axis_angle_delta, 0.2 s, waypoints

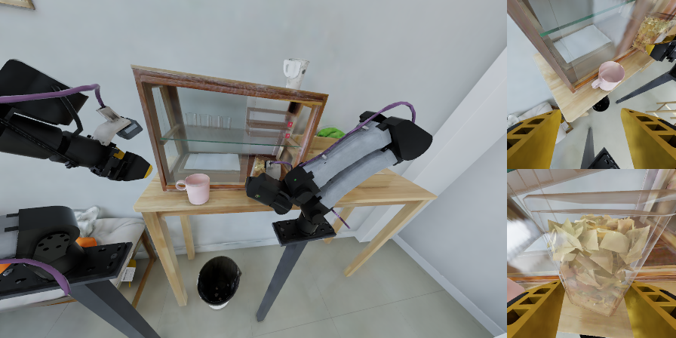R 174 -183 85, 96 5 -27, 0 -99 -17, 68. L 134 180 189, 58 -50 -64, -64 -77 1, 75. Camera -246 -9 409, 81 -28 -52, -24 -96 13

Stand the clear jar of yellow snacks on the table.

right position: -2.4 0.7 0.4; rotation: 0.60 -0.54 0.59 9.3; gripper: 5.8
left rotation: 0.20 0.61 -0.77 0.1; gripper: 7.5
